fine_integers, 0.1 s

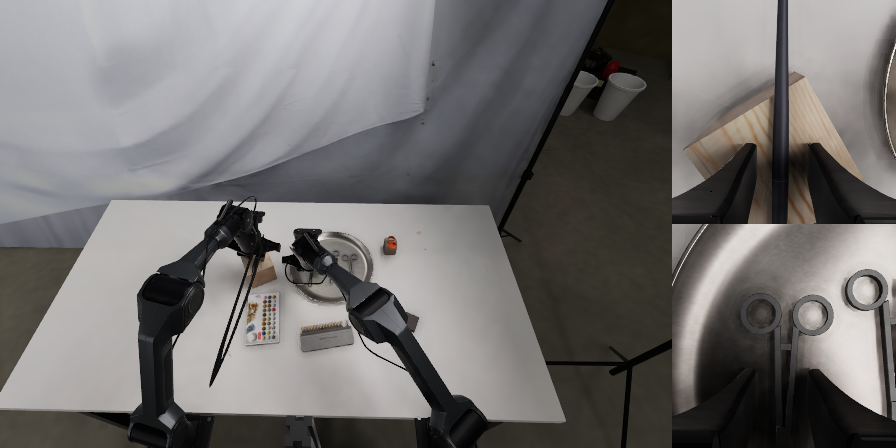R 471 26 16, 32 0 -95, -4 -100 -1, 29. L 461 184 92, 16 -2 -99, -10 -99 1, 29. Camera -117 -53 956, 63 0 -78, 0 -100 0
47145,2637,1562,-30908,600,-5070,2858,46066,18392,9206,31126,-1591,2461,2881

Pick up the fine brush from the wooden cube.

47047,2680,1284,-30932,606,-5053,1738,46042,18439,9005,31143,-1582,2428,1664
